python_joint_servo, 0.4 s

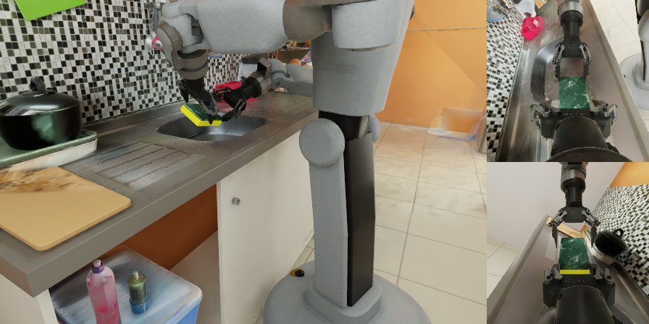R joints -31 79 -46 107 0 -22 -27, 246 331 92, -1 95 -33, 85 18 49, 67. L joints 149 -55 -107 -130 -15 -15 63, 231 381 105, 52 -42 -75, -85 -17 -49, 101. Camera -511 885 304, 69 -62 -37, -67 -74 0
right.servo_j([-0.541, 1.381, -0.798, 1.865, 0.000, -0.379, -0.474])
right.gripper.move(0.067)
left.servo_j([2.608, -0.963, -1.864, -2.270, -0.267, -0.263, 1.092])
left.gripper.move(0.101)

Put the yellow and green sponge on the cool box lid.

right.servo_j([-0.541, 1.381, -0.798, 1.864, 0.000, -0.378, -0.475])
right.gripper.move(0.026)
left.servo_j([2.606, -0.964, -1.857, -2.270, -0.264, -0.265, 1.091])
left.gripper.move(0.032)
